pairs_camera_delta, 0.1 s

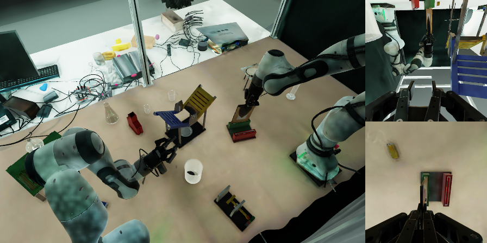R 359 -86 1278, -13 63 77, 24 77 -59, 5. L -32 96 1101, 78 -62 -6, -51 -69 52, 40. Camera 1154, 0 -60 -80

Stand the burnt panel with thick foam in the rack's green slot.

R: position x=-5 y=+4 z=+1 rotation rx=+1.7 ry=+3.6 rz=-2.6 grip=-5 | L: position x=+0 y=+0 z=+0 grip=-1
